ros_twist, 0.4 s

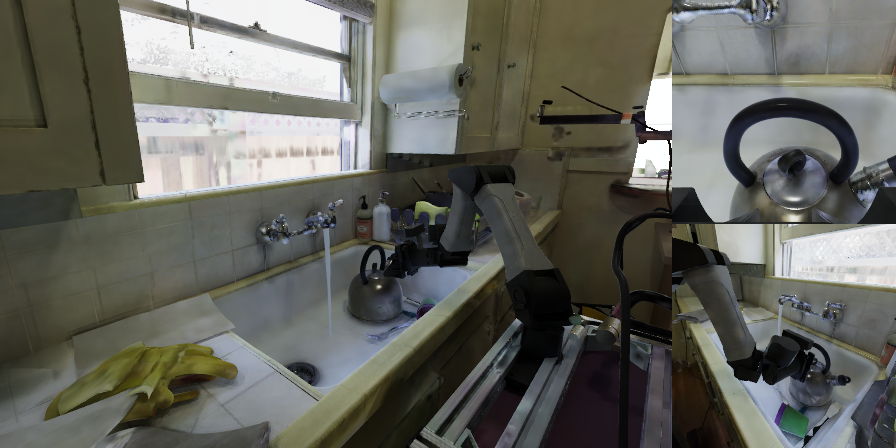R 461 -234 -13, 96 13 -25, 13 -99 -4, 45. Camera -77 617 408, 65 -72 -25, -74 -67 0

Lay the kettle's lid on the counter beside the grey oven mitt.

twist: {linear: {x: 0.061, y: 0.004, z: -0.018}, angular: {x: 0.00, y: 0.00, z: -0.02}}
gripper: {position: 0.045}
